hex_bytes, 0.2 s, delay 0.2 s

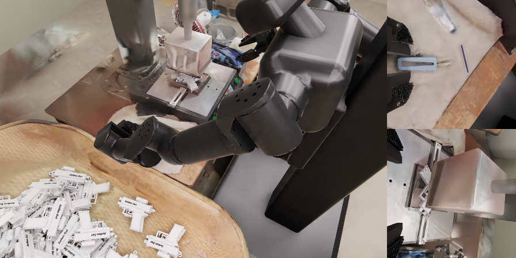R 183 689 911, -79 59 20, 24 0 97, 82. L -140 958 577, 53 83 17, 30 0 -95, 26. Camera 975, 0 81 59, 100 0 0

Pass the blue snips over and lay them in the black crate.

7D866E8E796E76F67C1508128027FD80E7E4800FFF
